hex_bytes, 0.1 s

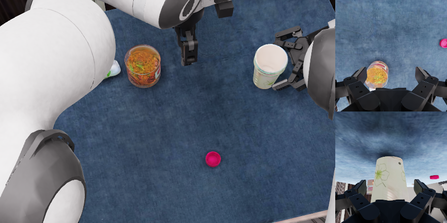R 234 991 575, -85 50 -18, 20 -1 -98, 85. L 29 854 558, 0 100 0, 21 0 -98, 85. Camera 1038, 0 90 43, 100 0 0

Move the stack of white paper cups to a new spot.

800800800800800800078800800800800800800003
